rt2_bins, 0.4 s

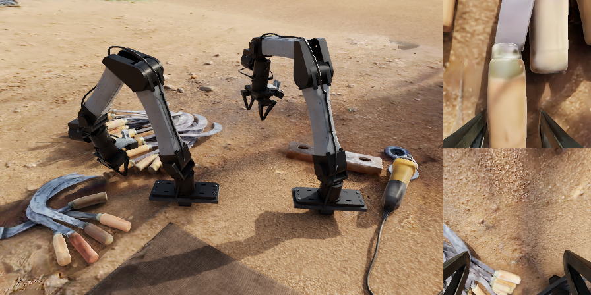R 326 1 183, -6 6 -100, -86 -51 2, 97. L 117 475 36, 23 -13 -96, -53 -85 -1, 51. Camera -742 54 701, 84 6 -54, 7 -100 0

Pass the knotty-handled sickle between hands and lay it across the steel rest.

0 128 128 128 128 128 128 0 136 125 127 122 122 129 121
